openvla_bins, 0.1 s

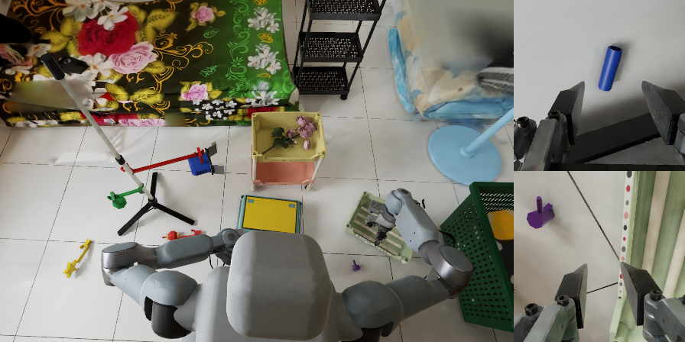R 535 316 1428, -1 68 74, 48 -64 60, 30. L -36 441 1353, 23 65 73, 95 2 -32, 50. Camera 1535, 2 -45 -89

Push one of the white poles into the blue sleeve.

137 128 134 128 135 125 73 131 133 132 124 126 138 124
